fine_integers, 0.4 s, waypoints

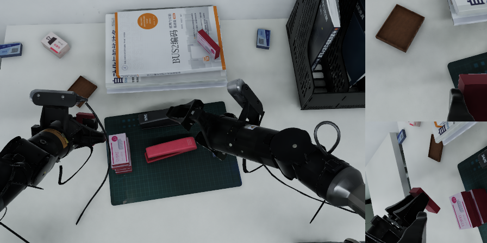R 259 -33 193, 45 69 -57, -21 -54 -82, 91. L 297 182 127, 62 -16 -77, -16 -98 8, 36. Camera -3 -10 854, 38 -2 -93, -3 -100 0
25884,-3274,19336,-21422,5003,-3963,9131,29700,18153,12717,28358,-1908,10039,3627

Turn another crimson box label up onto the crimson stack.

25898,1611,27426,-18925,4159,1826,9414,27651,13902,20712,22294,-2474,13853,3044
